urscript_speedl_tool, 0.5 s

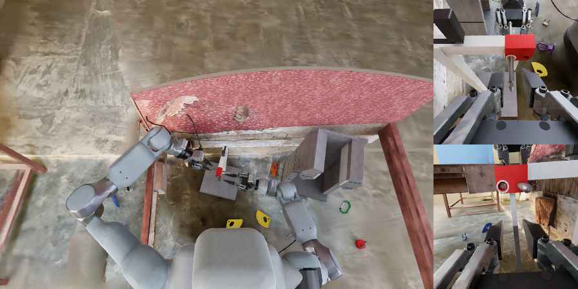R 46 1210 357, -97 0 23, 23 0 97, 27. L -30 1143 387, 70 69 -18, -25 -1 -97, 22. Camera 1549, 0 91 40, 100 0 0

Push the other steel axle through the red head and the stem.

speedl(in_tool([-0.060, 0.003, -0.098, -0.18, -0.14, 0.08]), a=5) # right
rq_move(184) # right
speedl(in_tool([-0.016, 0.020, -0.111, 0.07, 0.05, -0.05]), a=5) # left
rq_move(199) # left
